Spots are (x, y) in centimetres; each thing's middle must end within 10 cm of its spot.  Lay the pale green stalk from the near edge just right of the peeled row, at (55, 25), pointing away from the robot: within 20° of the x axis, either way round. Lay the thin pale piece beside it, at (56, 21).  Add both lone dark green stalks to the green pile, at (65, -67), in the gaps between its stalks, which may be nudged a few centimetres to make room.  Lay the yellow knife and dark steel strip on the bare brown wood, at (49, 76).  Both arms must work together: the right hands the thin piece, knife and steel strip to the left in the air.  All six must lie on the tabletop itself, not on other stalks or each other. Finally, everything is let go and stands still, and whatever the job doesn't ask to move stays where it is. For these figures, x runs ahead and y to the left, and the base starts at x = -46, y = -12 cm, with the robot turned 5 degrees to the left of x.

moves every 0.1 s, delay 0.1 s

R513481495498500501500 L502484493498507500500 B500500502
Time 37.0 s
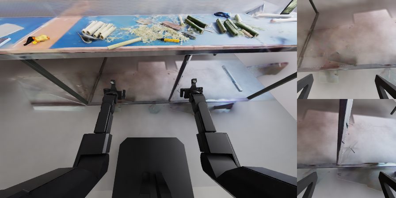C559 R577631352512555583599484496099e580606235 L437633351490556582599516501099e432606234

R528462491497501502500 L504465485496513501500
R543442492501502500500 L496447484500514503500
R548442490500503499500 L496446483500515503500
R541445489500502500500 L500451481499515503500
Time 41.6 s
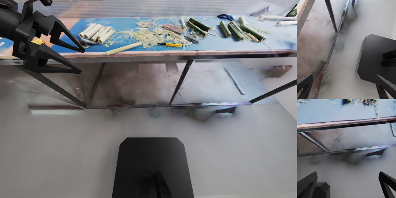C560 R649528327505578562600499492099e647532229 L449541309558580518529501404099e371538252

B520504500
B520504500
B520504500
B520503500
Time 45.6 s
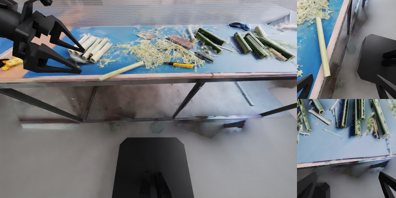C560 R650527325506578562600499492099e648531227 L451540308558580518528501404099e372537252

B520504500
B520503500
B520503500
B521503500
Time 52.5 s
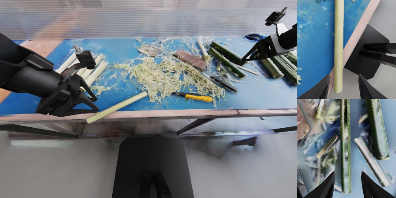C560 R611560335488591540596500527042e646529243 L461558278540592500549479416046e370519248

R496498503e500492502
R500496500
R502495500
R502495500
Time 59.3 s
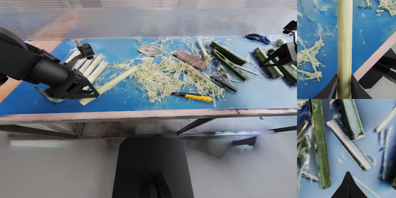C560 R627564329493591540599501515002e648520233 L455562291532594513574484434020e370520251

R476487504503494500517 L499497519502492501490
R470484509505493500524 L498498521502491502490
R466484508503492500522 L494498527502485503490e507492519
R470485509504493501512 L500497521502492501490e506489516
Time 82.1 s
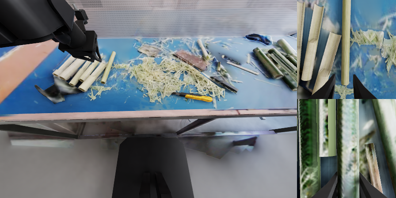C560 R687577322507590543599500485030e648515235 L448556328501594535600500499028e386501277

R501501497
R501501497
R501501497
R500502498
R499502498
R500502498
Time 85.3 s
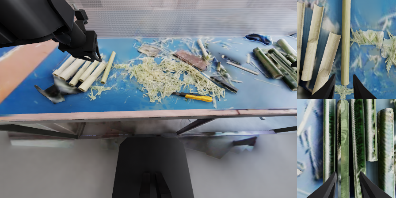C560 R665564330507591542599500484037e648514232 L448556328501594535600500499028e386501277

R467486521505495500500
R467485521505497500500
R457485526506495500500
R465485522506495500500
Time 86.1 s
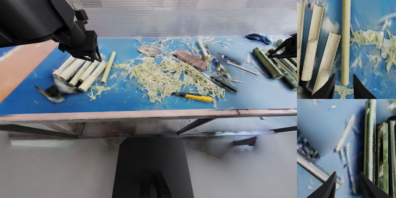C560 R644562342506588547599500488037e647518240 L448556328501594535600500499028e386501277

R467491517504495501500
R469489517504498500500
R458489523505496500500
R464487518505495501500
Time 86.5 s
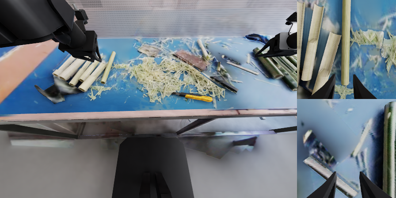C560 R632563347505588548600500491037e646522247 L448556328501594535600500499028e386501277

R468486517505495500500
R469486518505497500500
R459486523506496501500
R466488517505495500500
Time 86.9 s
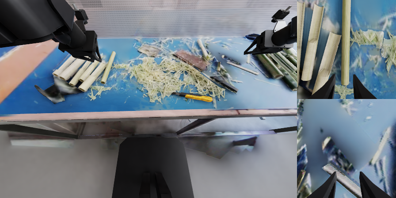C560 R623563352504586550600500492037e644524253 L448556328501594535600500499028e386501277

R468487515504496500500
R469485518504498500500
R457485523506496501500
R466487517505496501500
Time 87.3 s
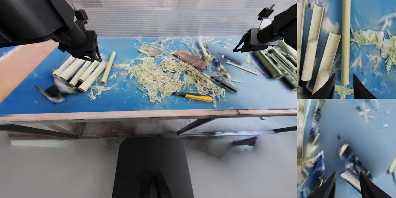C560 R611563358503585552600500495037e640527261 L448556328501594535600500499028e386501277

R470487514504496500500
R470484518505498500500
R461485521505496501500
R468488516504496501500
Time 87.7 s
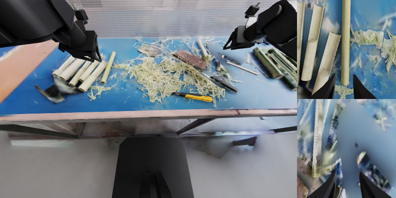C560 R602562362502584553600500497037e637528268 L448556328501594535600500499028e386501277

R478487513504498500500
R482485512504499500500
R477485513504497501500
R480486512504497501500
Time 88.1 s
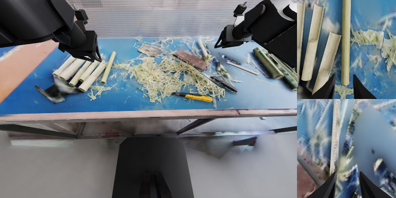C560 R593562365500584554600500500037e633530274 L448556328501594535600500499028e386501277

R487487510504499500500
R491486509504500500500
R489486509504499501500
R489486509504499501500
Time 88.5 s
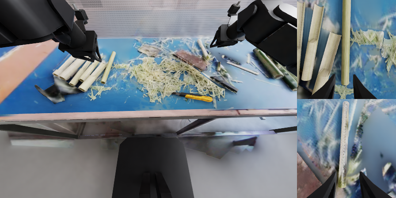C560 R588563367499584555600500501037e630530278 L448556328501594535600500499028e386501277

R489486509503499500500e495491508
R489485509503499500500e495490508
R491485507503499501500
R494487506503499501500
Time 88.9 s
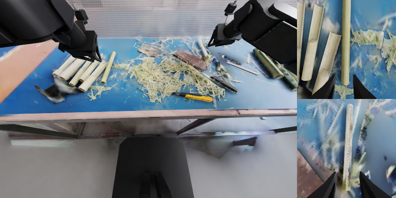C560 R586562369500583555600499502037e629529279 L448556328501594535600500499028e386501277

R496488505503500501500
R496488504503500501500
R495488504503499501500
R495488504503499501500
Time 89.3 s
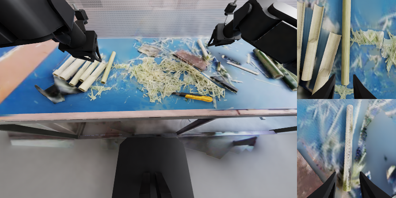C560 R586562369500583556600499501037e629529280 L448556328501594535600500499028e386501277

R495489504
R497492502
R499496501
R500497501
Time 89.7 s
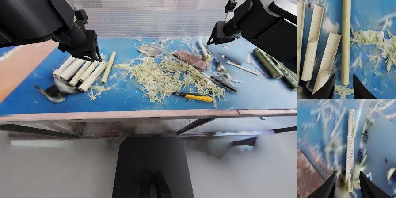C560 R585560370500582557600499502037e629528280 L448556328501594535600500499028e386501277

R501497501
hold
hold
hold
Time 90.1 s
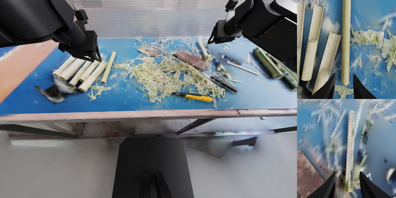C560 R585559370500582557600500502037e628528280 L448556328501594535600500499028e386501277

hold
R502515504500503500500
R504527507500505500500
R502534505498504500500
R502536500497502500500
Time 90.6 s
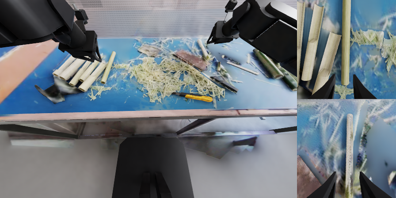C560 R585562372501580559600501498037e628530281 L448556328501594535600500499028e386501277

R502528499
R502525498
R501518498
R500517498
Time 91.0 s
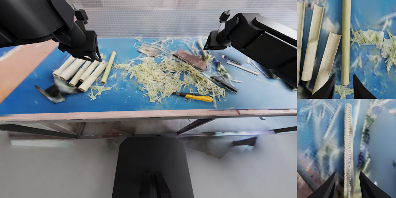C560 R586570373501581559600501497037e627533281 L448556328501594535600500499028e386501277

R500516499
R500518498
R500518498
R500517498
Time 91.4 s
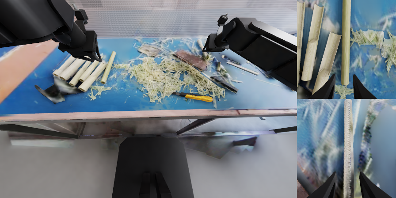C560 R586572373501581559600501497037e627535281 L448556328501594535600500499028e386501277

R500517498
R500515498
R499513498
R500510498
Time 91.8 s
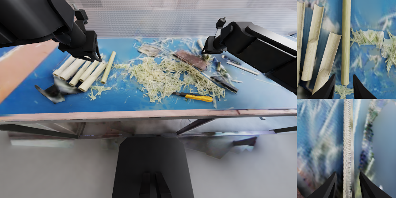C560 R586575373502581559600501497037e627536281 L448556328501594535600500499028e386501277

R500509497
R500509497
R500509497
R500507498
R500504499
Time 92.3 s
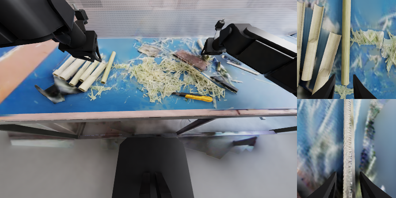C560 R586576372501581558600501497037e626536281 L448556328501594535600500499028e386501277

R500504499
R500504499
R500504499
R500504499
R500503500
R500502500
R500502500
R500502500
R500502500
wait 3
R501502500
hold
R501502500499500499463 L505498502500506500500
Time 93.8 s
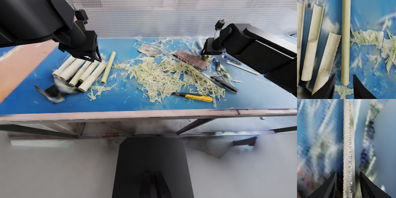C560 R586576373501581558600501497037e626537281 L448556328501594535600500499028e386501277

R501502500499500499463 L511496504501511499500
R497501499500499500478 L511493506502512499500
R496501499500499500484 L511492507502511499500
R496486498500499500484 L507492509502509499505
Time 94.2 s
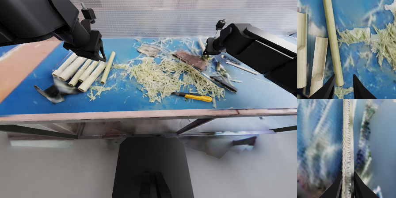C560 R587576373502581559600500496017e626536281 L454555329508594534598499481028e386500277

R497472499499499500484 L506493508502508499505
R499458501 L505493508503506499500
R501463504504500500490 L502494507502503499500
R496463502505496500490 L505493507502506499500
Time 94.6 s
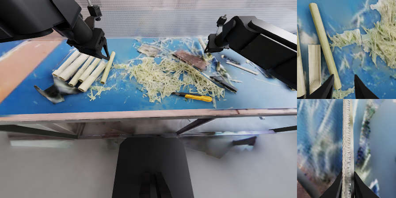C560 R586571372502584555600500496017e626533282 L457554330513593534595498469032e386500277

R490463496503492500490 L510491509503510499500
R485464495504487500490 L511490510503511499500
R484470495505484500490 L512489510503511498500
R488480491504484501490 L513489511503511498505
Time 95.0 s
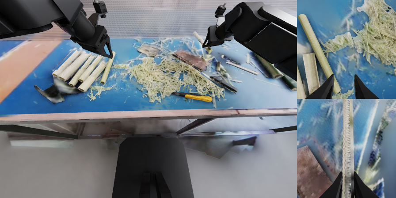C560 R577564370492584554599500514017e626530282 L462552331520592533589497454032e386500277

R489481491504485501490 L513490510502512498505
R488480491504485500490 L513491510502512499500
R485480492503484500490 L512491510502511498500
R486479492504484501490 L513492510502511498500
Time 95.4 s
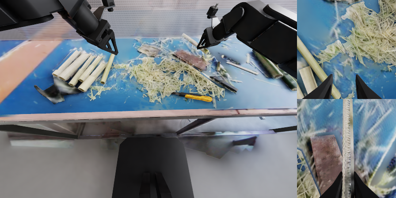C560 R566563364476584549590501543017e628529281 L468549333529591530576497435036e388500279

R486478494504485501490 L513492510502511498500
R486478494504485501490 L513494510501512498505
R484477495504485501490 L513493510501512498505
R483479495504485501490 L512495510501511498500
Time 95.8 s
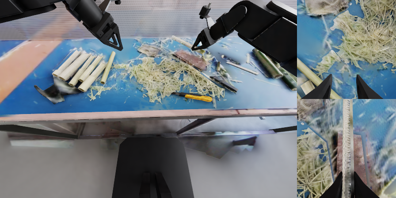C560 R558562360465584542578501563017e627529281 L473545335535590527564498423039e390499281

R479480496504484501490 L513496509501511498500
R479481496504483501490 L514497509500511498500
R480481497503484501490 L514497509500511498500
R481481497503485501490 L514497509500511498505
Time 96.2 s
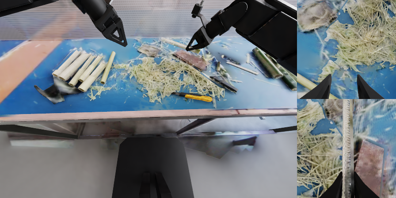C560 R548559355454583532558501581017e625528284 L479543337541589522548499412040e393499284

R479482497503484501490 L513497508500511498505
R479484496503484500490 L514497509499511498500
R480485497503484500490 L514497509499512498500
R479484496502484501490 L514497510500512498500
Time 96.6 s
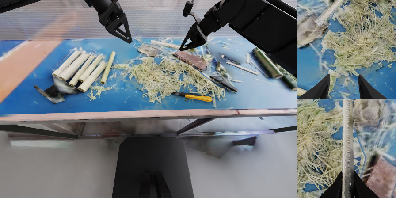C560 R538557351447582519535501594017e620528289 L484540339545588514529500404045e397499289

R480484497502485501490 L513497509500511498500
R479485497503484501490 L514497509499511498505
R479485497503484500490e483481515 L515497509499511498505
R481486498502486500490e483478514 L516510509499505498500
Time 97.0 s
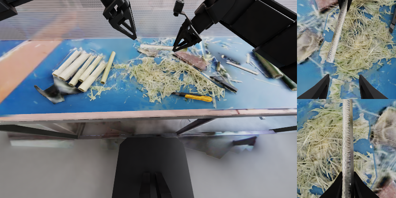C560 R528555346443582504508501600017e613526295 L490538340548587506510502400048e403499294

R486486500503489499490 L514521507
R489488501502491500490 L510527503
R495489502502495501490 L506518501
R501489506e500484500 L506514500
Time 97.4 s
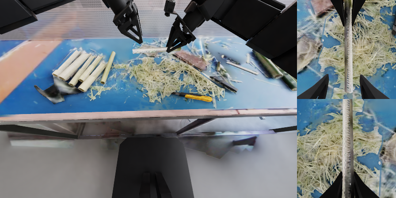C560 R521554343443582493490502600017e607522300 L494543342550587504507501400049e407502297

R505489506503502500490e504482497 L507515501
R508489506503502498490 L508517499
R507489505503502500490 L507516499
R507490505503502501490 L505514499
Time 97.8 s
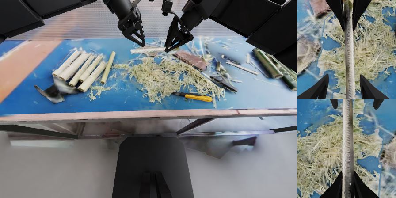C560 R520554343444582492489502599017e606519301 L497546343550586505507502400049e408504299

R507492504502502500490 L504514499
R505494504 L505515499
R501496502 L505515499
Re501493499 L504514498
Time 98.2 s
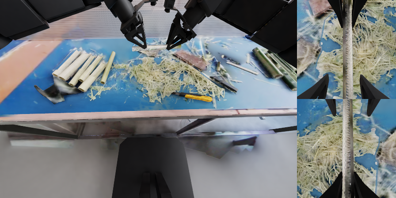C560 R521552344444582495491500600017e607517300 L498548343550586505507502400049e409505299

Re501493499 L502511498
R503501500 L500509499
R502503500 L500508499
R501503499 L500508499
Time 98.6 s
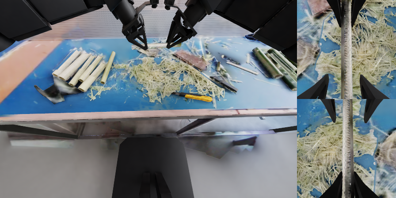C560 R521551344443582496491499600017e607516300 L499549343550586505507501400049e410506300

R500503499 L500509499
R500503499 L501507499
L501504499
hold
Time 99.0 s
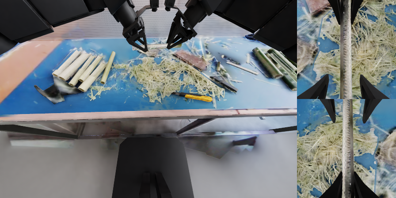C560 R522551344444582495491500600017e607516300 L499551343550587504507501400049e410506300

hold
hold
L500501500500500500460
L500501500500500500460
L500501500500500500464
